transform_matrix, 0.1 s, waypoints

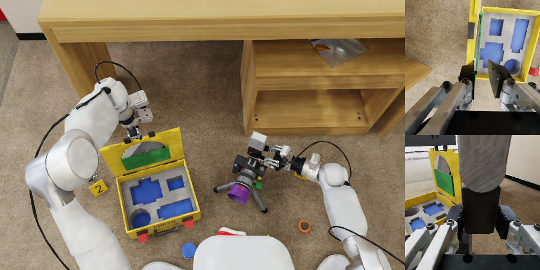R 582 -129 333, 43 89 -13, 90 -44 -3, 34. L 596 292 431, 7 -8 -99, -94 -33 -4, 20. Camera -8 50 1581, 47 1 -88, 0 -100 -1
right matrix: 0.085 0.899 0.430 0.582 0.107 -0.438 0.893 -0.129 0.991 -0.030 -0.133 0.333; gripper: 0.034
left matrix: 0.325 -0.943 0.071 0.596 -0.940 -0.330 -0.082 0.292 0.101 -0.040 -0.994 0.431; gripper: 0.020

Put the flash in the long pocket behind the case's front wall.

right matrix: 0.250 0.855 0.455 0.551 -0.014 -0.467 0.884 -0.061 0.968 -0.227 -0.105 0.360; gripper: 0.009
left matrix: 0.497 -0.841 0.213 0.529 -0.797 -0.540 -0.273 0.216 0.344 -0.034 -0.938 0.414; gripper: 0.079
